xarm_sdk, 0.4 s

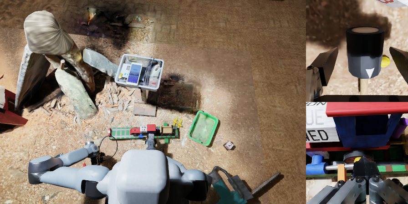R 348 -4 116, 66 2 -75, 5 -100 1, 0. L 163 423 30, -7 5 -100, -33 94 8, 72. Camera 25 -30 1568, 40 1 -92, 3 -100 0
right.set_servo_cartesian([348.3, -4.0, 116.0, 179.3, -41.4, 3.1])
right.set_gripper_position(0)
left.set_servo_cartesian([163.0, 423.3, 30.4, 175.7, -2.8, -160.5])
left.set_gripper_position(607)

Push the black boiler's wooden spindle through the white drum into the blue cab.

right.set_servo_cartesian([348.0, -4.1, 115.9, 179.3, -41.3, 3.1])
left.set_servo_cartesian([161.9, 424.5, 22.4, 175.5, -2.9, -160.5])
left.set_gripper_position(582)
